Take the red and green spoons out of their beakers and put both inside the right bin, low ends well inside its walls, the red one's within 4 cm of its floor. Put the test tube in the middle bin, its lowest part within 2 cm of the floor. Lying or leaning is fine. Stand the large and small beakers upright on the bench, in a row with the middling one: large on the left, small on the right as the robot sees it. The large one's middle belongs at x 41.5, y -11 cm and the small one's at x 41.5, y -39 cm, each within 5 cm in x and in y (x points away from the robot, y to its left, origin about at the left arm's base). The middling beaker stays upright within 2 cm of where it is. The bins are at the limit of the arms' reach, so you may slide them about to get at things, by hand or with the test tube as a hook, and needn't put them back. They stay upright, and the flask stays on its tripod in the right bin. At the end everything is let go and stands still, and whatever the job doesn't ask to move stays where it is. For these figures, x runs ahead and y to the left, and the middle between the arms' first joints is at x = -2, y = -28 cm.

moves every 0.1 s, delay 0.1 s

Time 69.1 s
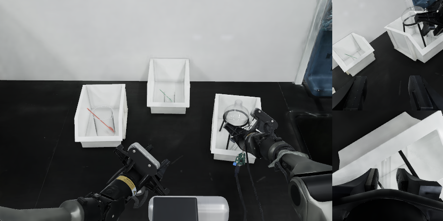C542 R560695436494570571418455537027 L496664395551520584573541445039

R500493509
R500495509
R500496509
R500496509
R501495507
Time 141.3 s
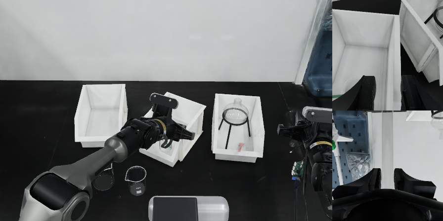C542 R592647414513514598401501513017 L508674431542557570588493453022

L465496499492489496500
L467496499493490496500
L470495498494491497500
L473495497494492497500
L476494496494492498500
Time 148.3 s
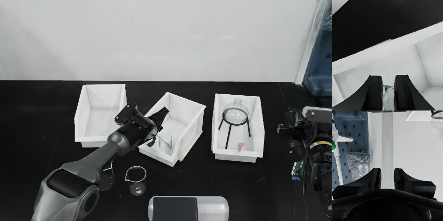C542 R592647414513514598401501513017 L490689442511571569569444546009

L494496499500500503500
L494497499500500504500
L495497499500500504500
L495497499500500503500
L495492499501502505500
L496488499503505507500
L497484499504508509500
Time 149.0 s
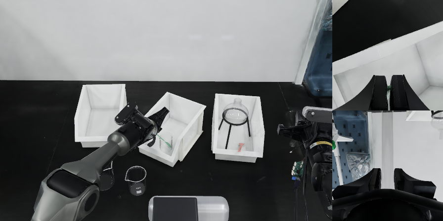C542 R592647414513514598401501513017 L490689442511571569570445545001

L498480500505510509500
L498478500506511509500
L499477499507511508500
L498477500507510508500
L498477500507510508500
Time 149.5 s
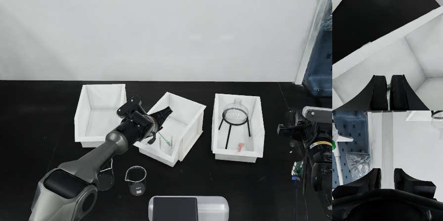C542 R592647414513514598401501513017 L491685442515568571580449531001

L499477500507510509500
L499476499507511509500
L500473498509513510500
L501469497511515512500
L502467497512517513500
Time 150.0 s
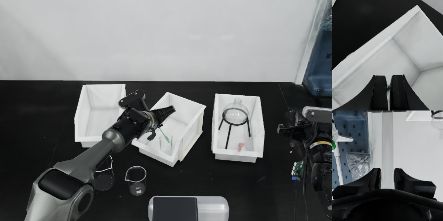C542 R592647414513514598401501513017 L493678442521564574589456514001

L503465496513517513500
L503466495514517512500
L503467494514517512500
L503467494514516512500
L504467493515516512500
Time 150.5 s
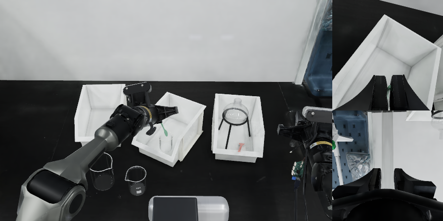C542 R592647414513514598401501513017 L495669440530557576594470485001

L504469492515516512500
L503471491516516512500
L503473491515515511500
L502474492515514510500
L501476493513511508500
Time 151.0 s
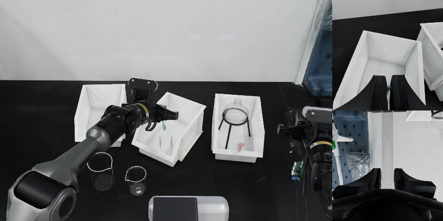C542 R592647414513514598401501513017 L497661437540550577591490459001

L501479495511508506500
L499484497507504502500
L498487499505502500500
L497490501503500499500
L497490501503499498500
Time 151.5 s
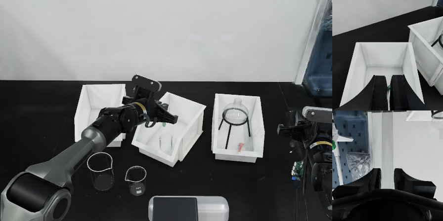C542 R592647414513514598401501513017 L498657435546546576585501448001

L497490501502499498500
L497490501502499498500
L498491501502499498500
L498491501502499498500
L498490501502499498500
L498491501502499498500
L498491501502499498500
L498491501502499498500
L498490501502499498500
L509487497505500498500
L520483493507502497500
L531481490510504497500
L541481485511506497500
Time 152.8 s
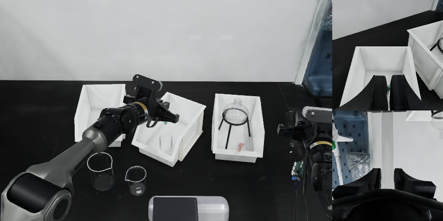C542 R592647414513514598401501513017 L501655435547543577585502448001

L540482485511505498500
L539487483511506498500
L539492482511507498500
L540495481512508498500
L542499481512510498500
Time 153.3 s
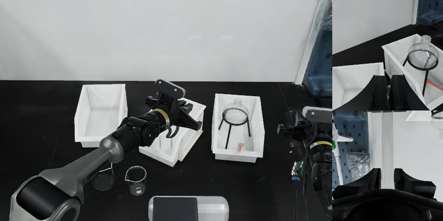C542 R592647414513514598401501513017 L515652428553533578581506442001

L542503482511511498500
L540506483510512498500
L541511489508512500500
L543514494507511501500
L535511498505508500500
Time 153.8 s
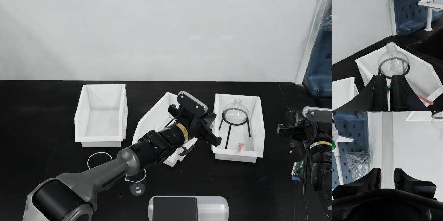C542 R592647414513514598401501513017 L531654422564522574573514433001

L533511502505506500500
L533511506505506500500
L528512508505505500500
L522514508503504499500
L516514509503503499500
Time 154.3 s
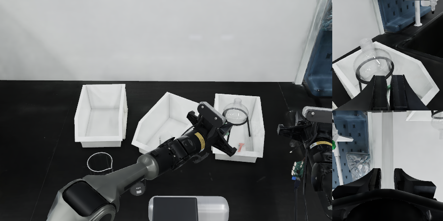C542 R592647414513514598401501513017 L544666424569522569566520427001

L513511510502502497500
L511510511502502497500
L510509512502501497500
L509508511503501497500
L508507511503501497500
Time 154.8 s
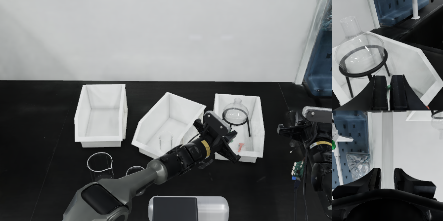C542 R592647414513514598401501513017 L549677428571523567564520426001

L505498508503501497519
L502490505502500497519
L500483502502500497511
L500480501503500497500
L499481501502500497500
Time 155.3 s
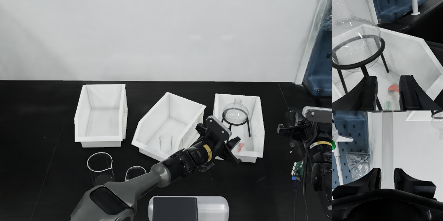C542 R592647414513514598401501513017 L551683430571522567564520425019

L499482501502500497500
L495471497502499497500
L491461493503498497500
L481452490501497498500
L473447489499495498500
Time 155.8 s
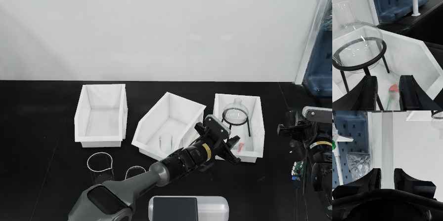C542 R592647414513514598401501513017 L550679429571522567564520426019

L464455493495492497500
L456467498493490498500
L455478501492489499500
L454487503490489500500
L453490504489489501500
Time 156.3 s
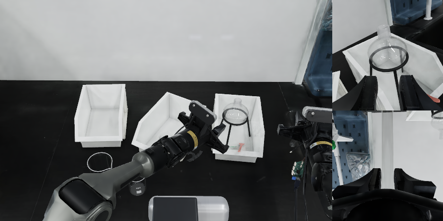C542 R592647414513514598401501513017 L536667427563527573572515432019

L455491504489490501500
L455495505488487501500
L454499506487485502500
L467500504490489502500
L467504506490490503540
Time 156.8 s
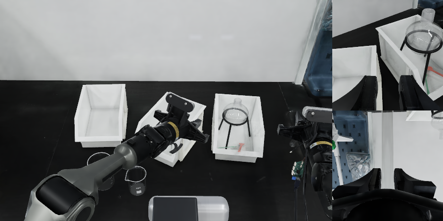C542 R592647414513514598401501513017 L519666430549541577583506444019

L465508507490492504540
L467507506491493503525
L469508508492498503505
L475509507493503502500
L480510507494506502500
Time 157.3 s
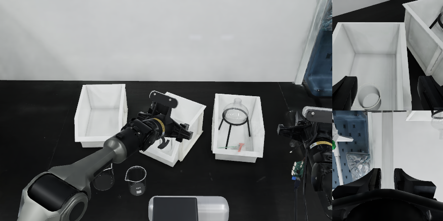C542 R592647414513514598401501513017 L506671433540554574587503451058

L484510506495506502500
L489510505496505501500
L491510503496504502500
L493509502496504501500
L494507502497503501500
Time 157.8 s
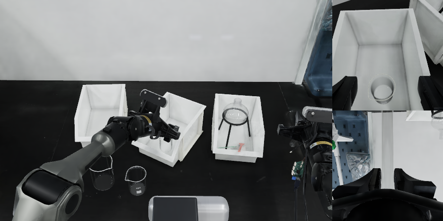C542 R592647414513514598401501513017 L500675435544559568583502445058

L495507502497503500500
L495506502497503500500
L496507501497503500500
L497506501497503500500
L499504500497502500500
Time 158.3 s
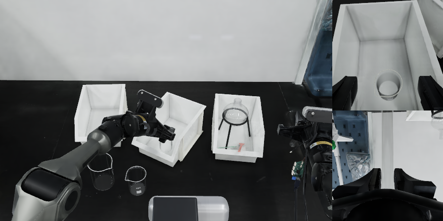C542 R592647414513514598401501513017 L497678436545561565581502441058

L500502499
L501500498
L501500498
L501501498
L500501498
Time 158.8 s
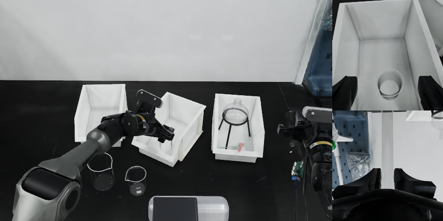C542 R592647414513514598401501513017 L497678437546561564580502441058

L500501498
L501501498
L501501498
L501501498
L501501497
L501501497
L500501498
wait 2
L503511502
L507521505498501498500
L509528508
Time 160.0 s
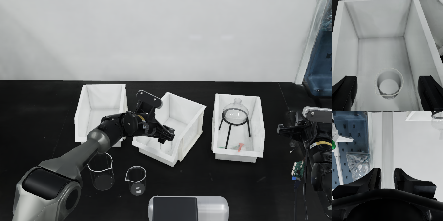C542 R592647414513514598401501513017 L497680437546562563580501440058

L509527509
L508518509
L506512508
L506508507
L506506505
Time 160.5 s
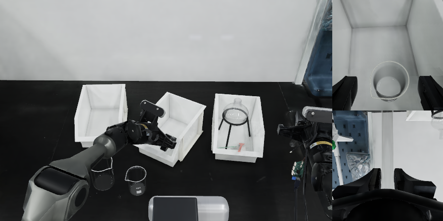C542 R592647414513514598401501513017 L499691439547564562580499440058

L505502503
L505502502
L506501502
L506502502
L507503502
